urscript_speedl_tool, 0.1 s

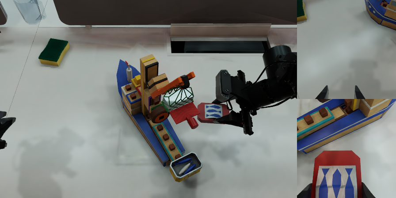R 179 597 378, -68 73 9, 9 -4 100, 53. L -321 532 318, 39 64 66, 86 0 -51, 28. Camera 719, 0 82 57, 100 0 0

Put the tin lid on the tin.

speedl(in_tool([0.022, -0.106, -0.007, 0.49, 0.01, -0.50]), a=5) # right
rq_move(218) # right
speedl(in_tool([0.000, 0.000, 0.000, 0.00, 0.00, 0.00]), a=5) # left
rq_move(175) # left
